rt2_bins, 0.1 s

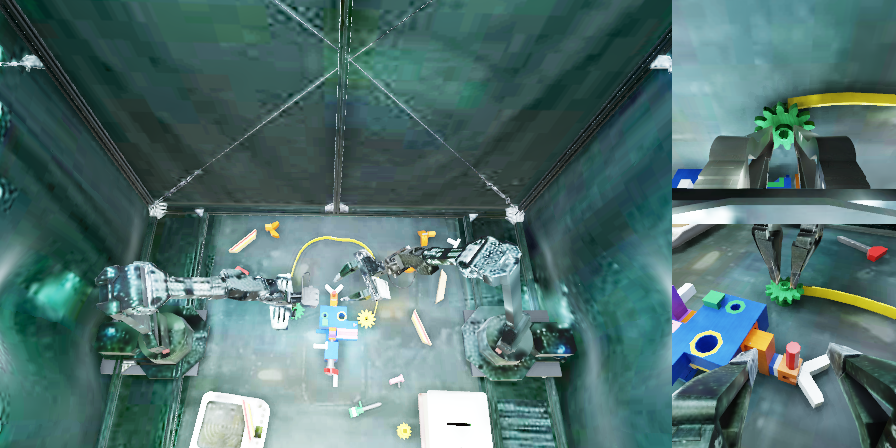R 142 -21 65, -34 88 -34, 93 36 1, 49. L 88 121 37, 0 -35 -94, 100 -2 1, 15. Camera -226 20 1231, 44 -2 -90, 1 -100 2

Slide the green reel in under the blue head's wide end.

0 128 128 128 128 128 128 10 126 122 128 128 128 128 255
